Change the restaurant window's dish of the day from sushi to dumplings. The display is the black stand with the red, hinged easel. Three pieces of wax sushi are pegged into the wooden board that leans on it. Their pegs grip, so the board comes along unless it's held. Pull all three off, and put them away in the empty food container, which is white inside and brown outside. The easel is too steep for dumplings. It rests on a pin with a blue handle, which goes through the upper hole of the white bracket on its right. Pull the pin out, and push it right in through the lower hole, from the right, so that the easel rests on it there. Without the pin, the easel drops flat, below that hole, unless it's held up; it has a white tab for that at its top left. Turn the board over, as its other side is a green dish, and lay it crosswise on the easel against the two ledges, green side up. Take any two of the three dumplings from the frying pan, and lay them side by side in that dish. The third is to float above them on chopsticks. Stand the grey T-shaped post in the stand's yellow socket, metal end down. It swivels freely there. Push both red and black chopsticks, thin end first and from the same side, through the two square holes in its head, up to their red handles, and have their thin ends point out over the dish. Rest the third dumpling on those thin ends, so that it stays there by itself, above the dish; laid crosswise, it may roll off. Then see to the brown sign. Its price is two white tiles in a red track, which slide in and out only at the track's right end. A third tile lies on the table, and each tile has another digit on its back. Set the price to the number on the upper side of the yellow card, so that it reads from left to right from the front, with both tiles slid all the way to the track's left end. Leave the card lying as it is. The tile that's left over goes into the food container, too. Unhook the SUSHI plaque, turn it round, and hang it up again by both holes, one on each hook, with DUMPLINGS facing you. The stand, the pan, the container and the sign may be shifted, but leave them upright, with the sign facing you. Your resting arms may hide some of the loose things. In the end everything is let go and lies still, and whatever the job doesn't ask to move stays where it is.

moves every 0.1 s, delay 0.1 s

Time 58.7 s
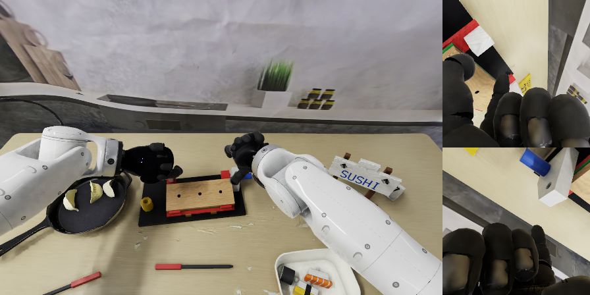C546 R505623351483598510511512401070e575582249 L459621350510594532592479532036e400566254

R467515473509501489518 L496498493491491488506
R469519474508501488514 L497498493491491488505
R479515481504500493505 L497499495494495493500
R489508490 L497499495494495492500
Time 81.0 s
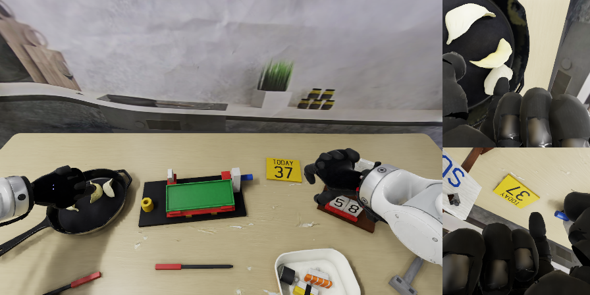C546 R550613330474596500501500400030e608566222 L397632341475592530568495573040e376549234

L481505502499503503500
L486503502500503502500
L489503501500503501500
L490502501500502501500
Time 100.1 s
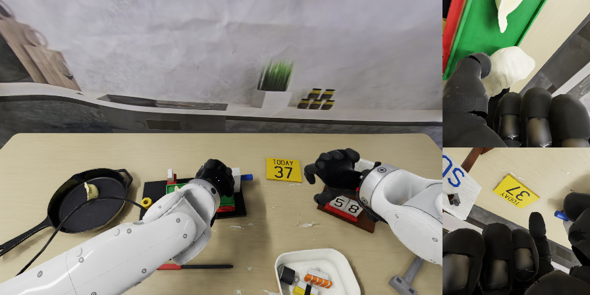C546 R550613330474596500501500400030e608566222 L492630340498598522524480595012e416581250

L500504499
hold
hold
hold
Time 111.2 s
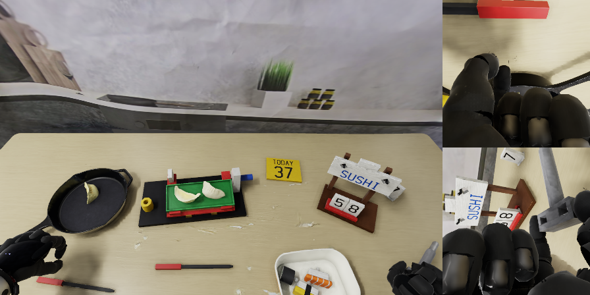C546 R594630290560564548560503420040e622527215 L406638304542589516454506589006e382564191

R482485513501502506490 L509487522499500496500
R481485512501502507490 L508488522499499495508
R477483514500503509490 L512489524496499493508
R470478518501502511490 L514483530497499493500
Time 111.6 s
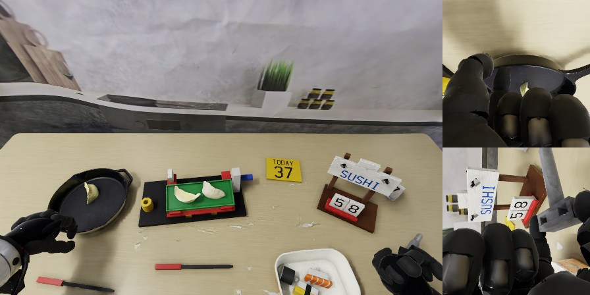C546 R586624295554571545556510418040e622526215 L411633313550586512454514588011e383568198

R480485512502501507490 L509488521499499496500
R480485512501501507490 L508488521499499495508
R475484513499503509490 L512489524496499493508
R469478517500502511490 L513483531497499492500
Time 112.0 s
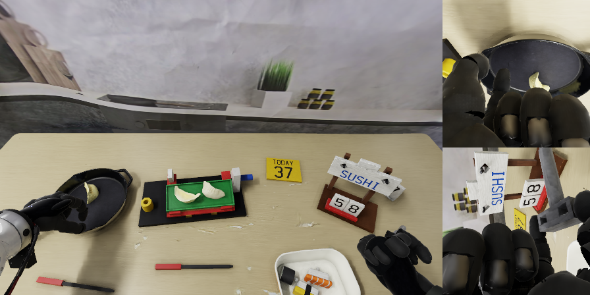C546 R577618300547577543552516416040e622526215 L415629322556582509454522586018e384571206

R480485512501501507490 L509488522499499495500
R480486512500500507490 L509488521499499495509
R474485512498501510490 L512489524496499493509
R468479516499501511490 L514484531497499493505
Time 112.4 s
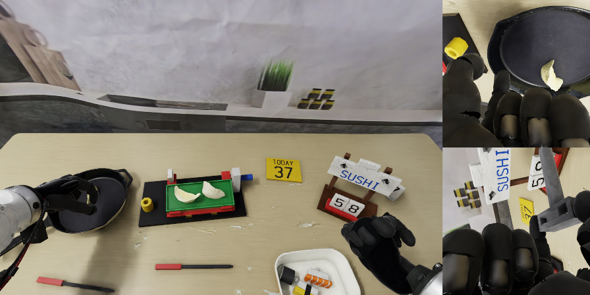C546 R566612304536585539546520414040e622529215 L420624332565576506456531584026e387575216

R479486511500500507490 L509488522499499495500
R480486511499500507490 L504494509
R474486512497500510490
R467480516498499511490
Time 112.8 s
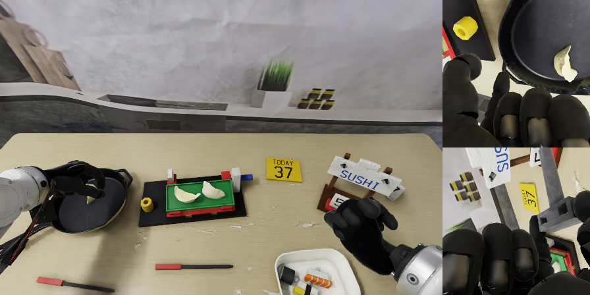C546 R557608308526590536544522413040e621533216 L421621335567574506456533584026e389576221

R479486511499499507490
R480486511499499507490
R473487511496499510490
R469483514496499511490
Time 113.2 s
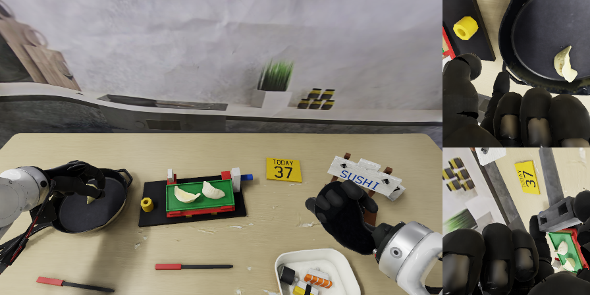C546 R547604311514594531542522412040e620541217 L421621335567574506456533584026e389576221

R469484515496498511490
R469484515496498511490
R472485514496498510490
R471485514496498510490
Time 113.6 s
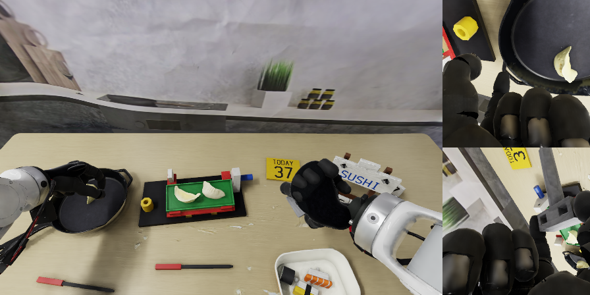C546 R532598316496598522542521412040e615553222 L422622336567574506456533584026e389576221

R470486514495498511490
R471486513495498511490
R472486514495498510490
R470486514495498511490
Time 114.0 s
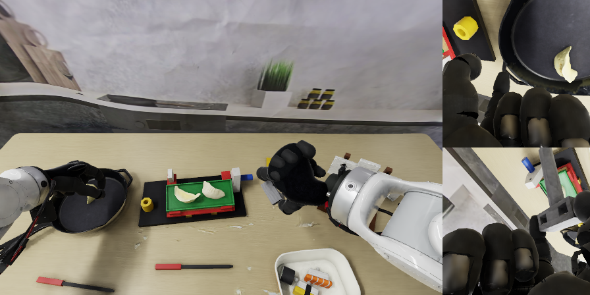C546 R519593320480597512542520411040e609563229 L422622336567574506456533584026e389576221

R471487513496498511490
R471490512495498510490
R469491512494499509490
R467491512494499510490
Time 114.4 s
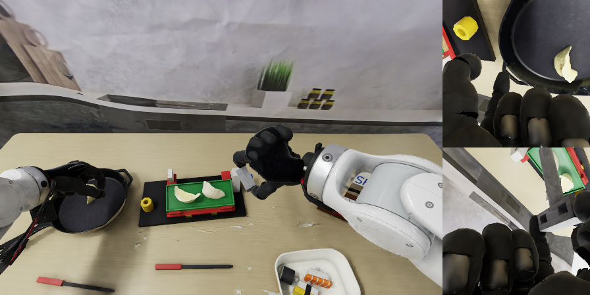C546 R508590323467594505541519411040e602569235 L422622336567574506456533584026e389576221

R480494508497499506490
R480498508497501504490
R471498510495501506490
R464497510495501508490
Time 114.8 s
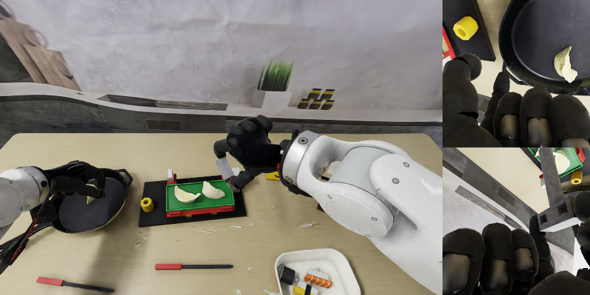C546 R495588327457590498539517409040e592575242 L422622336567574506456533584026e389576221

R479498508497501505490
R478501506496501504490
R471503509495503504490
R464504509495503505490
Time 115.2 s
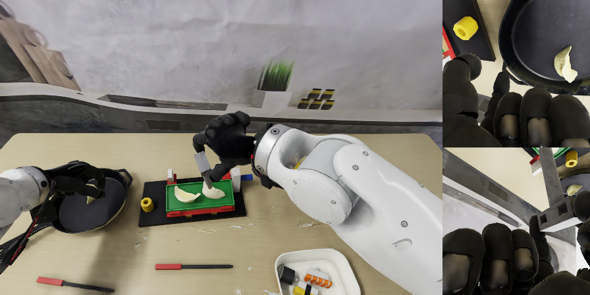C546 R486588330451587495535514407040e584578246 L422622336567574506456533584026e389576221

R478503506497502503490
R479505506497503502490
R472508509496506502490
R464509507495505502490
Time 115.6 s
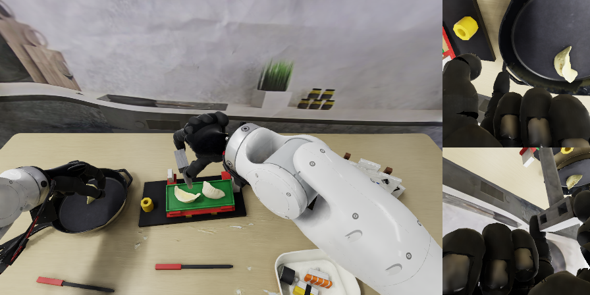C546 R475590333447585493529510405040e574581250 L422622336567574506456533584026e389576221

R477506504496503501490
R479507505497504500490
R473510508496506500490
R464512506495505501490
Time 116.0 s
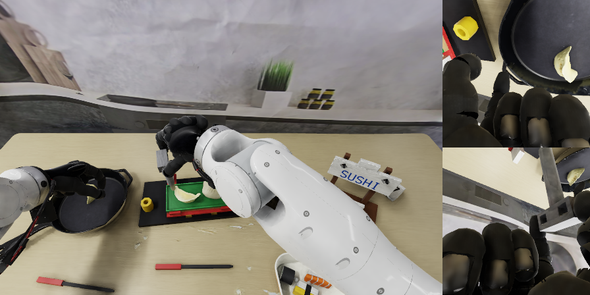C546 R464593335445583492522505403040e564582253 L422622336567574506456533584026e389576221

R478508505497504500490
R480508505497504500490
R477509507497505501490
R474509505497504501490
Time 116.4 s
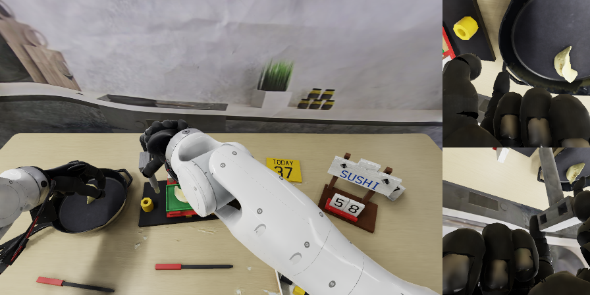C546 R454597337444582491515500401040e553582255 L422622336567574506456533584027e389576221

R480508505497504500490
R486505504498503500490
R492507503
R496509503
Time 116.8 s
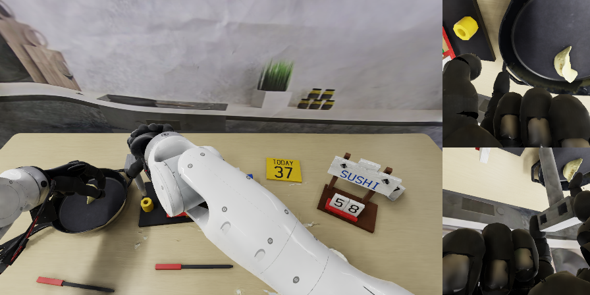C546 R448600338443581491511497401040e546582256 L422622336567574506456533584027e389576221

R497509501
R497508500
R497508500
R497508500
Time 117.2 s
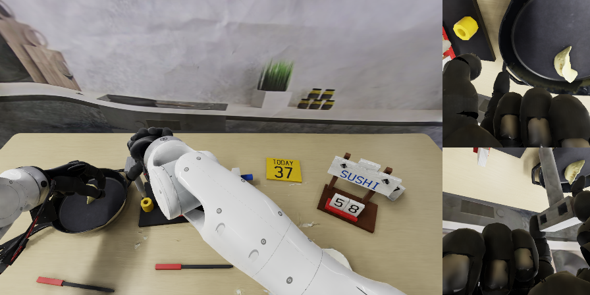C546 R447603339443582491511497401040e545582256 L422622336567574506456533584027e389576221

R497508500499501500490
R498505500
R499502500
hold
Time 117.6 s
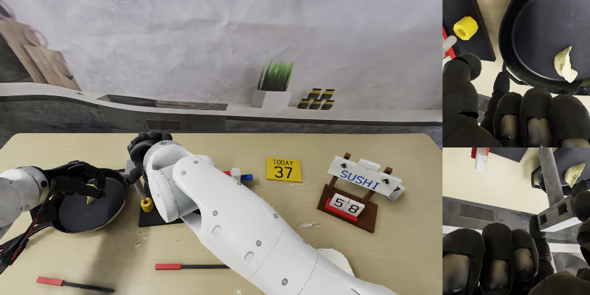C546 R446605339443581491510496401040e544582255 L422622336567574506456533584027e389576221

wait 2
R500503500501499499490
R500506501
R500506500
R501506500
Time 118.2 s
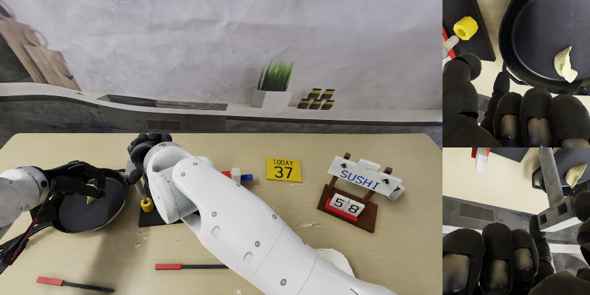C546 R447607339443582491511496401040e544582255 L422622336567574506456533584027e389576221

R500507499
R500507499
R500507499
R499507500
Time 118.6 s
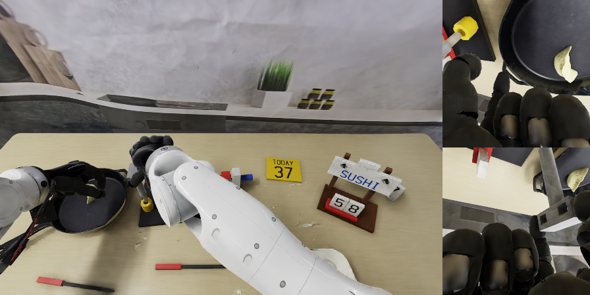C546 R447610339443582491511497401040e543583254 L422622336567574506456533584027e389576221

R499506500
R500506499
R501508499
R501507500499500499490
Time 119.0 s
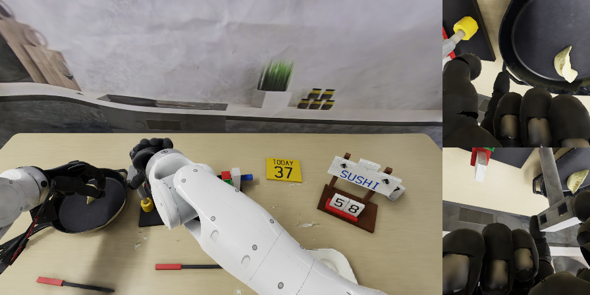C546 R446611339443582491511497401040e543583254 L422622336567574506456533584027e389576221

R501507500498499499490
R500507500
R501507500500500501490
R500507500
